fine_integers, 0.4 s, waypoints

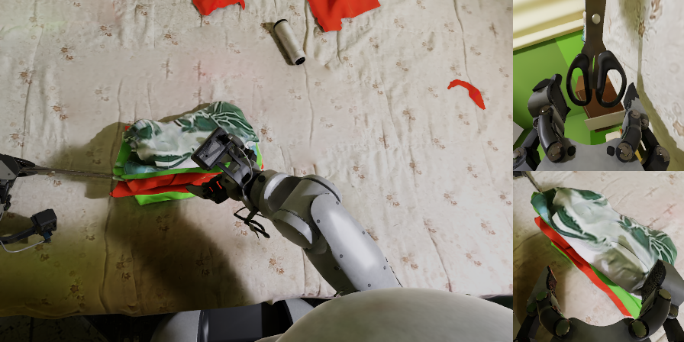R 380 149 131, 52 61 -60, 77 -64 1, 121. L 391 530 67, 97 -20 -17, -12 24 -96, 81. Camera 148 198 854, 28 -19 -94, -6 -98 18
38046,14935,13074,-22770,-10696,-11502,12060,39059,53013,6689,-10332,15783,-11140,8062

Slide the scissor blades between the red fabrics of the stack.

37843,14865,12664,-22852,-10753,-11334,11978,38950,52076,6586,-10420,15799,-11344,4024
